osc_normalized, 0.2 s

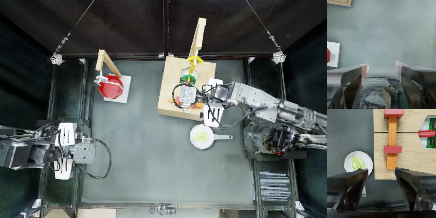R 112 -135 254, 3 17 -99, 99 -16 0, 41. L -28 259 300, 2 -29 -96, -100 0 -2, 41. Camera -1 1 881, 17 2 -98, 0 -100 -2

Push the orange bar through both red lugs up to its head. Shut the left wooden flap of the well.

[-0.157, -0.067, 0.047, 0.014, 0.001, 0.037, -0.35, 0.000, -0.001, 0.003, -0.008, 0.000, -0.003, -0.35]
